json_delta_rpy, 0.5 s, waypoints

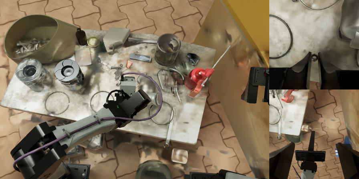R 274 -344 305, 44 3 -90, 2 -100 -3, 87. L 288 76 57, 61 4 -79, 3 -100 -2, 13. Camera 45 36 888, 36 1 -93, 7 -100 2

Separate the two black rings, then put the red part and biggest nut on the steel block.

{"right": {"position": {"x": -0.1, "y": 0.1, "z": 0.1}}, "left": {"position": {"x": 169.1, "y": 97.1, "z": 2.5}, "rotation": {"roll": -0.3, "pitch": 0.4, "yaw": -3.4}, "grip": 0.00}}
